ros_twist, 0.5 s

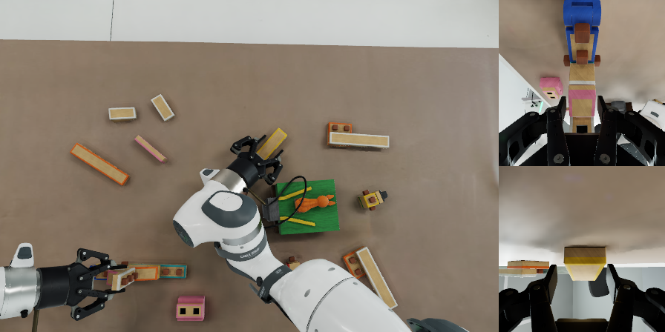R 633 -76 23, 64 -58 -50, 67 74 0, 57. L 309 273 112, -2 -71 -71, 100 -3 0, 47. Camera 452 1 864, 15 -2 -99, 0 -100 2

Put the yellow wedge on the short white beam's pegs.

right_twist: {linear: {x: 0.000, y: 0.000, z: 0.000}, angular: {x: 0.00, y: 0.00, z: 0.00}}
right_gripper: {position: 0.057}
left_twist: {linear: {x: 0.000, y: 0.001, z: 0.001}, angular: {x: 0.00, y: 0.00, z: 0.00}}
left_gripper: {position: 0.048}
